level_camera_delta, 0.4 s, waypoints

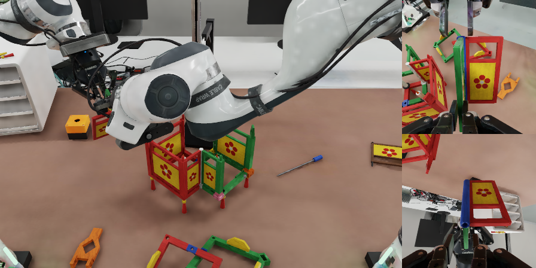R -205 431 733, -45 47 76, -84 6 -54, 26. L -254 498 812, 43 73 -53, -82 8 -56, 7. Camera 817, 0 59 81, 100 -1 0

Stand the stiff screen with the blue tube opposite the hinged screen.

R490505509499500500499 L500500500500500500494
